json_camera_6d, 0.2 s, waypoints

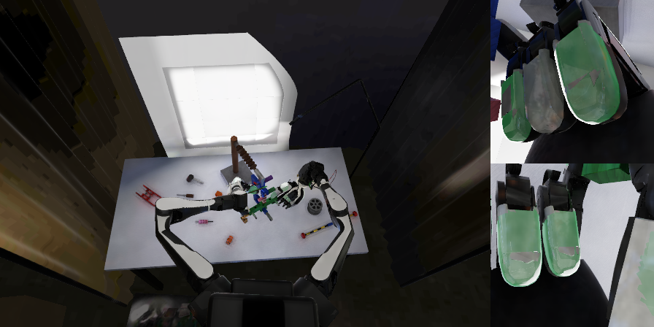R 132 167 1337, -99 -6 15, -7 -67 -74, 27, tips 45 103 74, 49 50 78, 24 79 11, 36 79 -5, 51 78 -21. L 46 123 1330, 79 -14 60, -62 -18 76, 20, tips 22 -97 66, 22 -49 70, 16 -78 7, 32 -76 -5, 50 -74 -17. Camera 1306, 0 -56 -83
{"right": {"position": [0.132, 0.167, 1.337], "rotation": [-0.147, 0.740, -0.657, -0.073, -0.670, -0.739], "gripper": 0.027, "thumb": [0.045, 0.103, 0.074], "index": [0.049, 0.050, 0.078], "middle": [0.024, 0.079, 0.011], "ring": [0.036, 0.079, -0.005], "little": [0.051, 0.078, -0.021]}, "left": {"position": [0.046, 0.123, 1.330], "rotation": [-0.008, 0.974, 0.228, -0.619, -0.184, 0.763], "gripper": 0.020, "thumb": [0.022, -0.097, 0.066], "index": [0.022, -0.049, 0.070], "middle": [0.016, -0.078, 0.007], "ring": [0.032, -0.076, -0.005], "little": [0.050, -0.074, -0.017]}}

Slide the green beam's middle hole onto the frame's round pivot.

{"right": {"position": [0.132, 0.165, 1.339], "rotation": [-0.157, 0.747, -0.646, -0.086, -0.662, -0.744], "gripper": 0.007, "thumb": [0.045, 0.103, 0.074], "index": [0.049, 0.050, 0.078], "middle": [0.024, 0.079, 0.011], "ring": [0.036, 0.079, -0.005], "little": [0.051, 0.078, -0.021]}, "left": {"position": [0.046, 0.123, 1.330], "rotation": [-0.007, 0.974, 0.227, -0.620, -0.183, 0.763], "gripper": 0.004, "thumb": [0.022, -0.097, 0.066], "index": [0.022, -0.049, 0.070], "middle": [0.016, -0.078, 0.007], "ring": [0.032, -0.076, -0.005], "little": [0.050, -0.074, -0.017]}}
